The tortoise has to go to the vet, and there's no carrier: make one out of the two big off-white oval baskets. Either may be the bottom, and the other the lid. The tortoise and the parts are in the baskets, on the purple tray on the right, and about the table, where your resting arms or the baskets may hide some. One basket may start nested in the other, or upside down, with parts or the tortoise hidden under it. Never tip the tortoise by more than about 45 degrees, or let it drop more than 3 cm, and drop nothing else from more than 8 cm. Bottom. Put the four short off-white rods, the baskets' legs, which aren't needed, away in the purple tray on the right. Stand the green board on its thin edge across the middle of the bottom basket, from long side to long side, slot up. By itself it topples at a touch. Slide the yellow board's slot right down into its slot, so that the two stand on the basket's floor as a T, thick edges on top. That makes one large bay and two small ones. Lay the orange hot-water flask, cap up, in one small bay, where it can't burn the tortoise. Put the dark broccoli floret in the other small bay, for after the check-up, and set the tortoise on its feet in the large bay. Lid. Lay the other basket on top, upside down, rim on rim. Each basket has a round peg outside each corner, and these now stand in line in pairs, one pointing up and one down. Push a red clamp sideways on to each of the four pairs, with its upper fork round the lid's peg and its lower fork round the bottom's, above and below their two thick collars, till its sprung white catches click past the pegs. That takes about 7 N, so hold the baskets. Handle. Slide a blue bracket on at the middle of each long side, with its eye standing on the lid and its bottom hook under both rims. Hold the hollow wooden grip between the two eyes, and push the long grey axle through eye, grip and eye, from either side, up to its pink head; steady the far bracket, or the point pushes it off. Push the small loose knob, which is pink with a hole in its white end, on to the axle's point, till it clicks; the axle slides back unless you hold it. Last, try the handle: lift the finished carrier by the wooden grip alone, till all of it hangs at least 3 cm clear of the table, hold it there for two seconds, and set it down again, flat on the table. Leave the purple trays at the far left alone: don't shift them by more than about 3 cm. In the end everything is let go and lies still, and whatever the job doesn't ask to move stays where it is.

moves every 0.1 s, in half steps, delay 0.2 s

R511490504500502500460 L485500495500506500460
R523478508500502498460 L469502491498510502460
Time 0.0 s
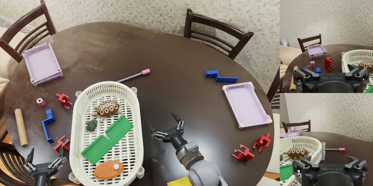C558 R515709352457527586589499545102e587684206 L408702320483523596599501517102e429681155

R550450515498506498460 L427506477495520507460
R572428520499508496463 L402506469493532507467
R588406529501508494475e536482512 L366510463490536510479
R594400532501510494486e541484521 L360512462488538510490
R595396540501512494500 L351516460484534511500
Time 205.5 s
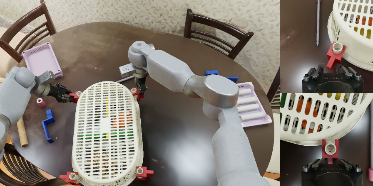C558 R496738396500600500465501594012e556645332 L415737390542587527539510408034e397633289

L514500498
L514500498
L514500498
L514500498
L514500498
L514500498
L514500498
L514500498
L514500498
L514500498
L514500498
L514500498
R498500500500500500520 L504496499500500498495
R498500500500500500520 L492490497500500500495
R500484500500500500516 L485476493
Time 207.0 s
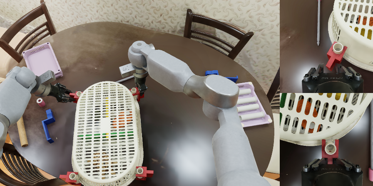C558 R496738396500600499465501594013e556644332 L415737390541587528539511409033e396631289

R502468500500500500505 L477464490
R506436503e518450511 L470448483
R511416506e522434512 L465438478
R513414520503510509500 L461446469501508506500
R514428527501518518500 L462460461502518513500
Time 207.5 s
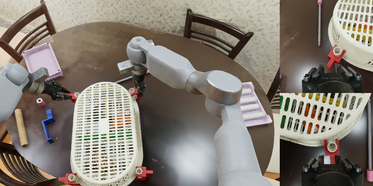C558 R493726394498600498464501593030e559640333 L410726387542586528539511409030e390623285

R525460543501534531500 L467490456503530521500
R523480557503546541500 L469512456505540527500
R551502568503556539500e584530470 L470528450506548534500e481476482
R568510579502562535500e577532466 L465528445508552538500e478472476
R595512587504566527500 L473524445508552534500
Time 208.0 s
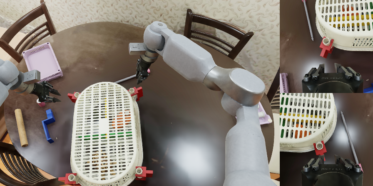C558 R493715404467594505496493600030e572639330 L400724376529593521506520402030e384612280

R613514588504568525500 L473526443508554536500
R627516578503564519500 L470530440506554536500
R628520569502560513500 L472528438506554536500
R630522557501556508500 L470528440508554536500
R650528550500554500500 L472528438506554536500
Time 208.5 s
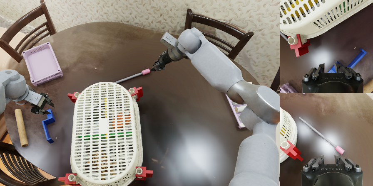C558 R514716425454583531552496585030e588645322 L391730364507598521451521416030e380604275

R659530541500554498500 L474528441506550534500e480484472
R663532534498554500500 L475526445507548532500e478490472
R663536520496552497500 L480524452504538525500
R666540512495550495500 L486518463503528519500
R664544500495548495500 L488510478502518513500
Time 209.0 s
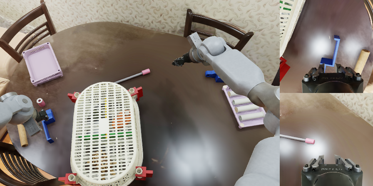C558 R547721435470582549586500551030e599640316 L384736352488595528415505448030e377598270

R666546492494550497500 L491506482501512508500
R658548480492546497500 L493502495501506504500
R648546477493542495500 L494502497
R625538479495534495500 L492500499
R605532481495528495500e514492490 L492500499
